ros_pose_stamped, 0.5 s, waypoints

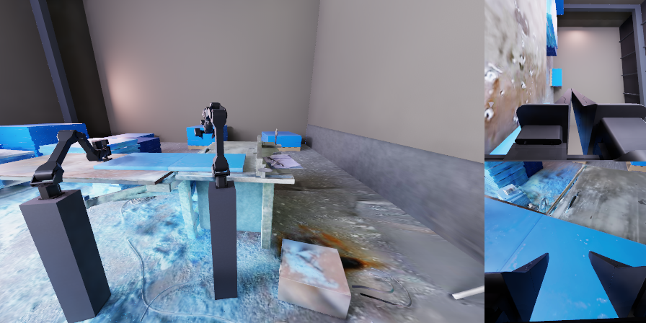R 439 -313 199, 70 15 -70, 20 -98 0, 65. L 650 494 94, 98 18 2, -2 -1 100, 0. Camera -842 -387 378, 95 -14 -28, -15 -99 0
right_pose: {position: {x: 0.4389, y: -0.3127, z: 0.1993}, orientation: {x: -0.917, y: -0.094, z: -0.385, w: 0.041}}
right_gripper: {position: 0.0650}
left_pose: {position: {x: 0.6501, y: 0.4937, z: 0.0936}, orientation: {x: 0.450, y: 0.535, z: 0.551, w: 0.455}}
left_gripper: {position: 0.0000}

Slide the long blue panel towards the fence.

right_pose: {position: {x: 0.4389, y: -0.3126, z: 0.1991}, orientation: {x: -0.917, y: -0.095, z: -0.385, w: 0.041}}
right_gripper: {position: 0.0646}
left_pose: {position: {x: 0.6526, y: 0.4716, z: 0.0941}, orientation: {x: 0.460, y: 0.528, z: 0.539, w: 0.468}}
